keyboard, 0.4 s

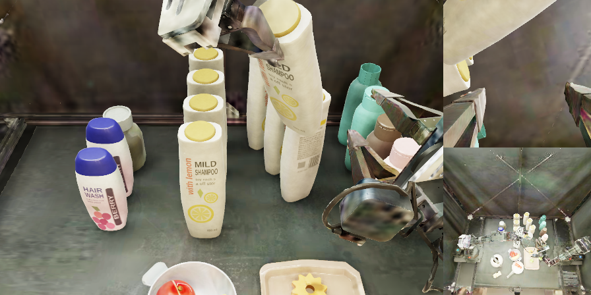R 161 296 384, -40 -12 91, 27 -96 -1, 52. L 51 174 363, 67 71 22, 24 -49 84, 42. Camera 577, 0 66 75, 100 1 0

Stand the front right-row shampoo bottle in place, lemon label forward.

R> x1 L> d10 f8 s5 i14 q1 l9 x42
